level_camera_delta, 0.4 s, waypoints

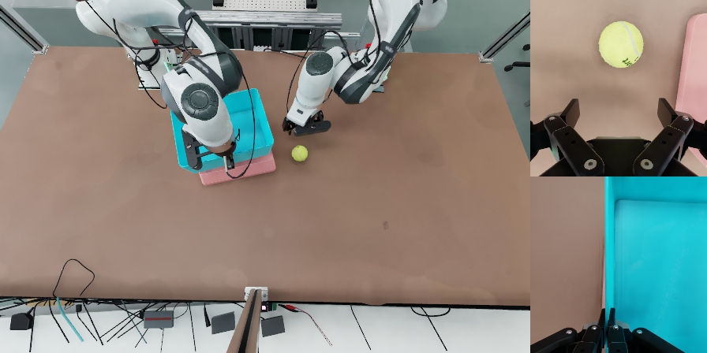R -120 704 310, -1 99 11, -26 -11 96, 5. L 143 811 471, 0 100 1, -98 1 -20, 88. Camera 935, 0 95 32, 100 0 0

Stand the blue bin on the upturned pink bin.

R513500500500504502495 L500500500500500500499
